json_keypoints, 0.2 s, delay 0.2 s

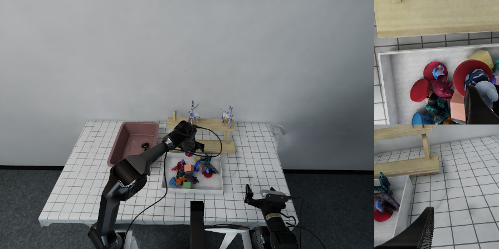R 169 -307 148, 92 -5 -38, -10 -99 -11, 100. L 363 -14 150, 21 -9 -97, -15 -99 5, 18. Camera -103 14 882, 66 -2 -76, -2 -100 1
{"right": {"points": [58.5, -301.7, 193.7, 175.0, -248.0, 154.4, 163.5, -366.5, 141.1]}, "left": {"points": [337.2, -3.7, 266.4, 359.9, -32.8, 150.6, 365.6, 5.0, 148.5]}}

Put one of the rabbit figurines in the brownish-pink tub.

{"right": {"points": [58.5, -301.8, 193.6, 175.0, -248.2, 154.3, 163.5, -366.7, 141.2]}, "left": {"points": [343.8, 2.6, 269.0, 367.9, -18.7, 152.9, 370.9, 1.0, 151.7]}}
